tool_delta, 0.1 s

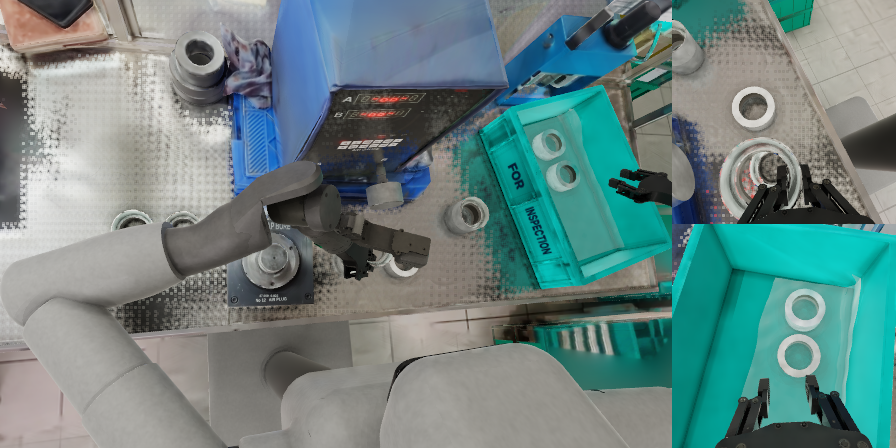R 801 697 291, -35 76 54, 84 0 55, 34. L 250 721 98, 61 77 -17, -25 -2 -97, 12. Camera 866, 25 94 22, 97 -25 0

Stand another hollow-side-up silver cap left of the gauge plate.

R500500500500500500501 L464512445504500499488
